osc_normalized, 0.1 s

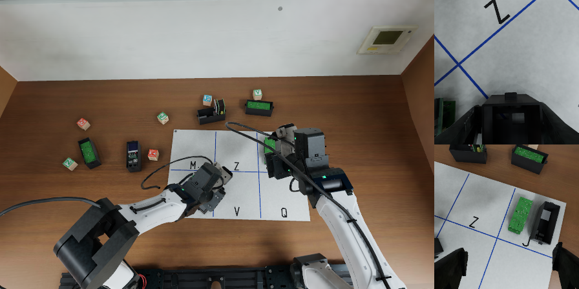R 317 -194 190, 61 17 -77, 27 -96 0, 79. L 265 -11 31, 38 -37 -85, -70 -72 0, 50. Camera -6 -3 899, 45 -2 -89, -3 -100 0

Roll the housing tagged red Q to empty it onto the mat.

[0.000, 0.000, 0.000, 0.000, 0.000, 0.000, -0.67, -0.007, 0.002, 0.044, 0.000, 0.000, 0.000, -0.44]
